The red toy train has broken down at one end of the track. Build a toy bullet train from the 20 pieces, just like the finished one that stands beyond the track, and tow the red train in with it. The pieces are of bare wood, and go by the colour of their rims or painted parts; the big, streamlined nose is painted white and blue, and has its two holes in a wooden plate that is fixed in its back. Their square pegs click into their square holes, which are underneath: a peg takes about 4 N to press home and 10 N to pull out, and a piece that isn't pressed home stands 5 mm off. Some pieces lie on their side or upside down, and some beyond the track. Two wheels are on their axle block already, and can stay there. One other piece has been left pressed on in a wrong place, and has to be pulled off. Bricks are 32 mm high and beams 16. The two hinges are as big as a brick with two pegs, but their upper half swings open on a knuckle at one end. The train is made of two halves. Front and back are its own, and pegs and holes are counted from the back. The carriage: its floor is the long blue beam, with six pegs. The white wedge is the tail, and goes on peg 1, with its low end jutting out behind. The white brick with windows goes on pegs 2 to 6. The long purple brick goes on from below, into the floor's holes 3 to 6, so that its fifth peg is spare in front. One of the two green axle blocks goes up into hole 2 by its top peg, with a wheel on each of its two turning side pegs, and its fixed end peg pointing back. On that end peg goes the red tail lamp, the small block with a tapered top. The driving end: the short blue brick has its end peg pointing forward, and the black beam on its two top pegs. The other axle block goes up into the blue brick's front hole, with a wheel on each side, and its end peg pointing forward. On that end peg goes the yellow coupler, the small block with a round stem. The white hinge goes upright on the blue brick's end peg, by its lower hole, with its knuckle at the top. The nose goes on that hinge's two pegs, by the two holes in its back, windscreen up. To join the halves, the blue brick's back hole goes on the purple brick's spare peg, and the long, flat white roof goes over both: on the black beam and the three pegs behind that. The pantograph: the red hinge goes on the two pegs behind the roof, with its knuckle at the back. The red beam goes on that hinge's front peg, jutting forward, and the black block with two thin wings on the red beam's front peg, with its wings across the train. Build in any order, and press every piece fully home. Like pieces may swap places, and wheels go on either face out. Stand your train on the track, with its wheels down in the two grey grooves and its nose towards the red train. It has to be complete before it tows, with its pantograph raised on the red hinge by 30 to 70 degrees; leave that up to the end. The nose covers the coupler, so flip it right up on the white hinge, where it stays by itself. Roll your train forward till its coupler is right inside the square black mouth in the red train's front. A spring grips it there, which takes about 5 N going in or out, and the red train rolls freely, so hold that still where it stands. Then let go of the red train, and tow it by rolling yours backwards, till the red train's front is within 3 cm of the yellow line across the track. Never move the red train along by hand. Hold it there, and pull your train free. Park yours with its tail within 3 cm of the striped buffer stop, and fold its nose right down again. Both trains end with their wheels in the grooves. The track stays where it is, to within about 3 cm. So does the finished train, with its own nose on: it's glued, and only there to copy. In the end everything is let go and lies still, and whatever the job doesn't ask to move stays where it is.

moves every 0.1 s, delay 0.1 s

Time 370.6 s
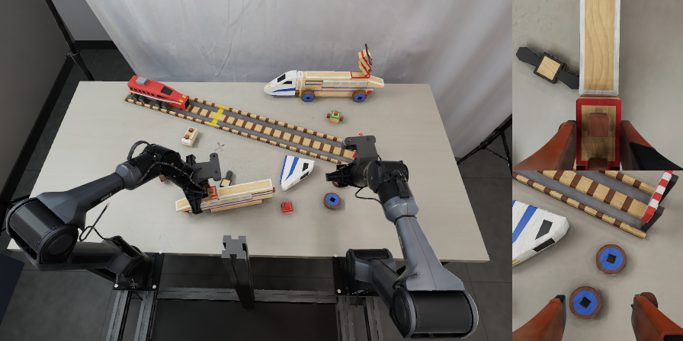C559 R557682355496587550600500508051 L460695348527596512519507402031

L488535479485501502490
L488533478489501500490
L500500500500500500490
L500500500500500500490
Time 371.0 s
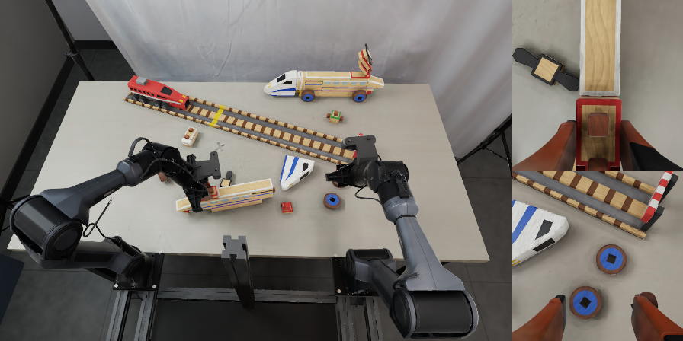C559 R557682355496587550600500508051 L460695348529595509519503402031

L498504496
L497505496
L497505496
L498504497
L499501499500500501490
L500500500
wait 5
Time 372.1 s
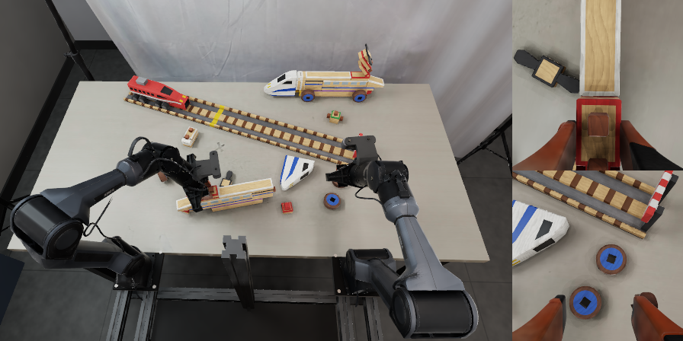C559 R557682355496587550600500508051 L460695349530595509519503402031

hold
hold
hold
hold
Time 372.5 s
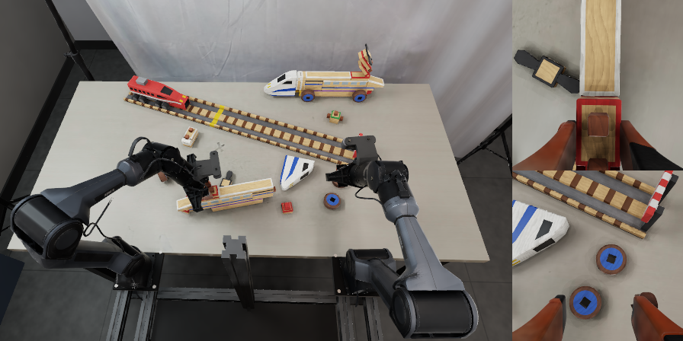C559 R557682355496587550600500508051 L460695349529595509519503402031

L499501500500500500521
L498501501500499500521
L499501500500499500514
hold
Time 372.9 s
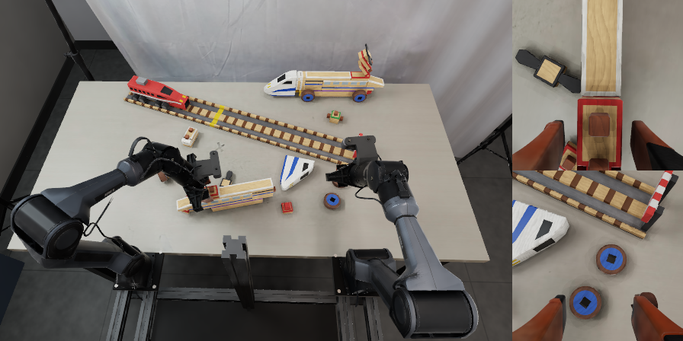C559 R557682355496587550600500508051 L460695349529595510520504402050

L496490498
L493480497
L502467505501501500500
L512459512502502501500
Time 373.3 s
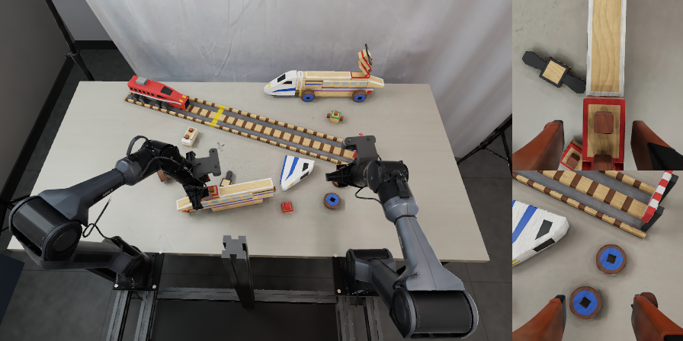C559 R557682355496587550600500508051 L460692350529595511520505402050

L525470515501501505500
L533485512498501509500
L533498508496501511500
L524513499494500514500
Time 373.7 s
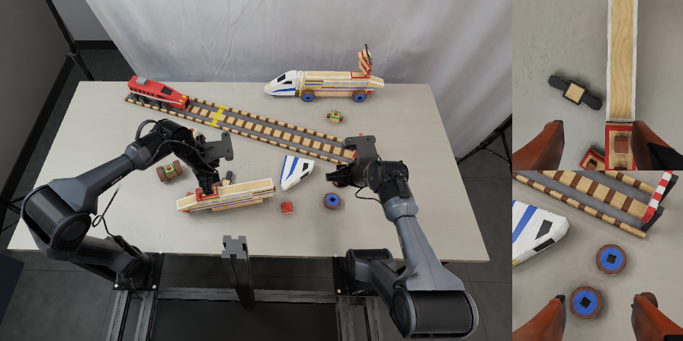C559 R557682355496587550600500508051 L469683356525596512519508402050

L515523493493499515500
L509526489492499515500
L503517492494500510500
L500514493496500507500
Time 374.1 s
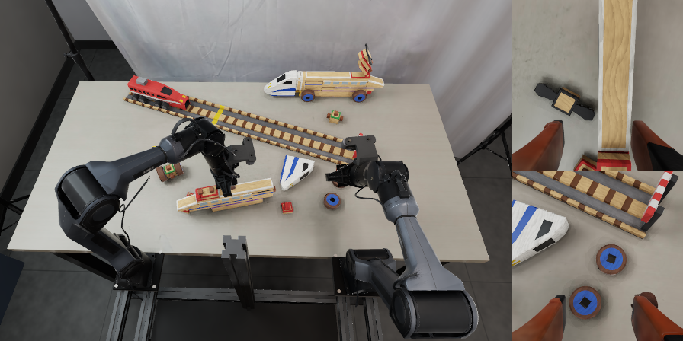C559 R557682355496587550600500508051 L476689355512599507518505402050

L498513494497500505500
L498513493497500505500
L497513493497501505500
L496512493497501505500
